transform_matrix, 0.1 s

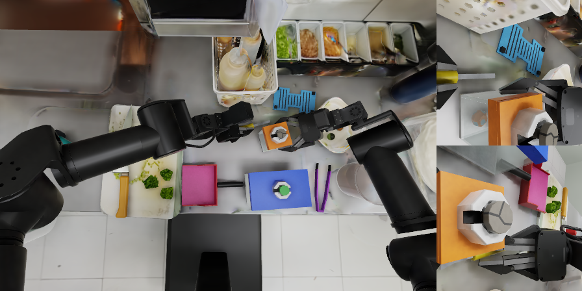R 412 -202 48, -19 80 -57, 97 23 0, 64. L 448 -106 36, 17 -73 -66, -97 -24 1, 16. Camera 293 -6 707, 14 -1 -99, 0 -100 1
right matrix: -0.132 0.973 -0.189 0.412 0.557 0.230 0.798 -0.202 0.820 0.000 -0.573 0.048; gripper: 0.064
left matrix: 0.161 -0.971 0.174 0.448 -0.642 -0.237 -0.729 -0.106 0.750 0.006 -0.662 0.036; gripper: 0.016

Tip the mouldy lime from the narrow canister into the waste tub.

right matrix: -0.133 0.973 -0.188 0.412 0.556 0.230 0.798 -0.202 0.820 0.001 -0.572 0.048; gripper: 0.054
left matrix: 0.157 -0.971 0.182 0.451 -0.632 -0.240 -0.737 -0.109 0.759 0.001 -0.651 0.038; gripper: 0.000
